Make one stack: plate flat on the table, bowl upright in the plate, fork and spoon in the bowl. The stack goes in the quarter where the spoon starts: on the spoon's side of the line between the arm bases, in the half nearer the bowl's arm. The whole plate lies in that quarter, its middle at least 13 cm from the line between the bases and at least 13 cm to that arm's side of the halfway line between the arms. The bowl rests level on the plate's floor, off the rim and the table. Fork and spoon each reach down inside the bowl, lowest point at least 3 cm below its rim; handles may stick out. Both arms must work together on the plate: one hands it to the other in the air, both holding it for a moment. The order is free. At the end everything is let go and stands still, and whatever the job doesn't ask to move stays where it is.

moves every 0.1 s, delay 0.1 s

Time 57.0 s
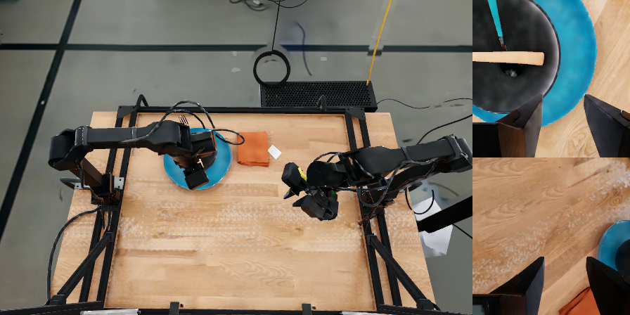C566 R538702307441580488425452545032 L466723341511598513545507411031

hold
hold
hold
hold
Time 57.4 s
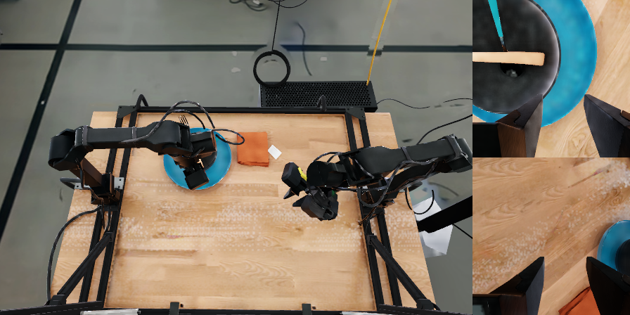C566 R538702307441580488425452545032 L466723341511598514545507411031

hold
hold
hold
hold
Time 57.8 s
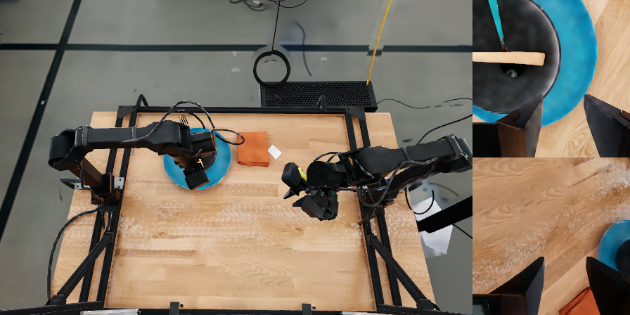C566 R538702307441580488425452545032 L466723342511598514545507411031

hold
hold
hold
hold
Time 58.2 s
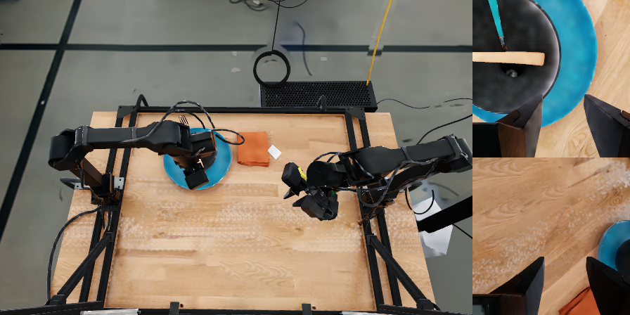C566 R538702307441580488425452545032 L466723342511598514545507411031

done
